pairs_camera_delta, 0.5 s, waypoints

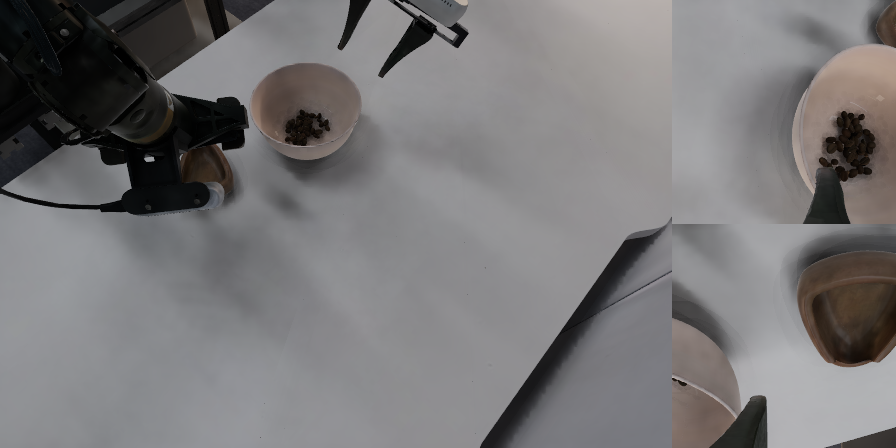R -175 -96 545, -2 2 100, -99 13 -2, 98. L 36 -201 543, -50 67 55, -85 -51 -16, 49. Camera 545, 0 -46 -89

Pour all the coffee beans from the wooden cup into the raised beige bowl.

R: position x=-1 y=-1 z=+0 rotation rx=+0.1 ry=-0.1 rz=+0.0 grip=+1 | L: position x=+1 y=+0 z=-1 rotation rx=-0.2 ry=+0.1 rz=+0.0 grip=+1
